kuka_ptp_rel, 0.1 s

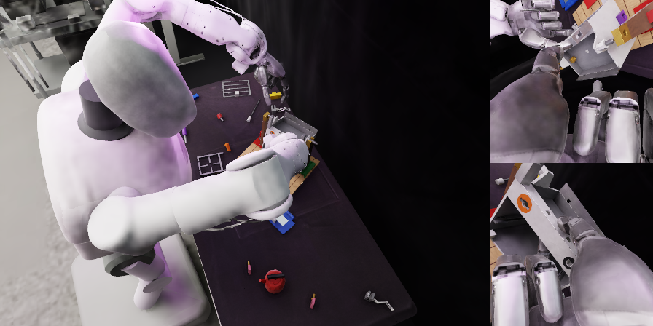R joints 124 -13 -58 86 85 -12 -18, 517 28 188, 30 93 -20, 25 13 96, 24, tips -49 -78 195, -47 -111 196, -27 -77 97, -7 -80 91, 11 -88 81. L joints 135 -35 -54 85 -11 14 -17, 523 136 274, -25 -55 -80, 82 32 -48, 67, tips -57 57 196, -57 136 197, -27 77 97, -6 80 92, 12 87 83. Camera 120 -559 1063, 22 52 -83, 92 -40 -1

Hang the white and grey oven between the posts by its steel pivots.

R: PTP_REL {A1 -0.23, A2 0.05, A3 -0.04, A4 -0.13, A5 -0.06, A6 0.11, A7 0.11}
R: GRIP(0.0)
L: GRIP(69.6)
